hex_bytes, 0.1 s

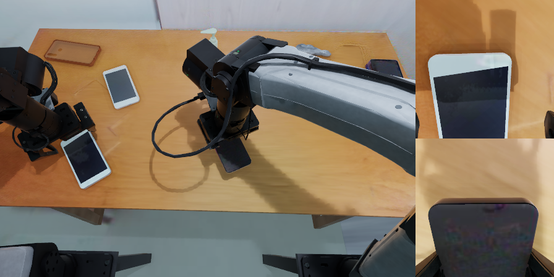R 39 471 232, -4 99 10, 91 -1 41, 63. L -326 500 238, -2 99 15, 82 -7 57, 98. Camera 554, 0 90 43, 100 0 0

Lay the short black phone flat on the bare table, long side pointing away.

84074281C80D8008987DF800800800800800800000
